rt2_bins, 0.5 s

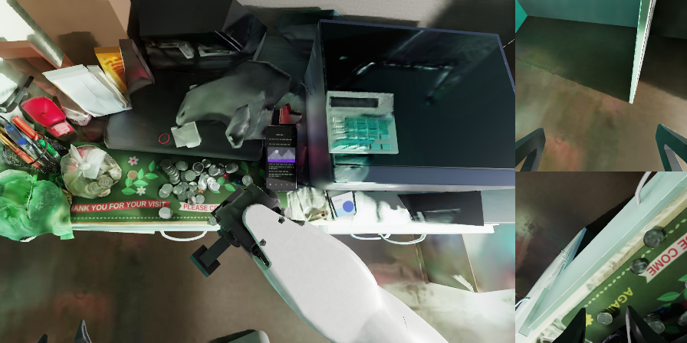R 708 -247 83, 0 0 -100, 90 43 1, 32. L 594 299 -233, 78 8 -62, -1 -99 -14, 89. Base. Camera 690 -219 590, 22 -17 -96, -31 -94 10

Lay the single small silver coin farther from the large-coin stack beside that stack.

0 128 128 128 128 128 128 165 128 128 128 128 128 128 2 142 128 138
